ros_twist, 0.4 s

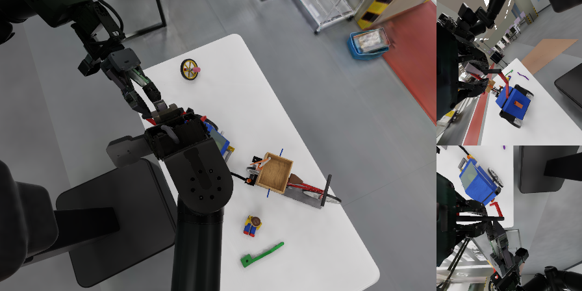R 404 111 340, -10 63 -77, 4 78 63, 15. L 386 130 338, 18 -85 -50, 62 49 -61, 35. Camera 449 -166 899, 10 22 -97, 91 -42 0

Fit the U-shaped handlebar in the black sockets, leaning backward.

right_twist: {linear: {x: 0.000, y: 0.000, z: 0.000}, angular: {x: 0.00, y: 0.00, z: 0.00}}
right_gripper: {position: 0.000}
left_twist: {linear: {x: 0.004, y: -0.028, z: -0.014}, angular: {x: 0.00, y: 0.00, z: 0.00}}
left_gripper: {position: 0.036}
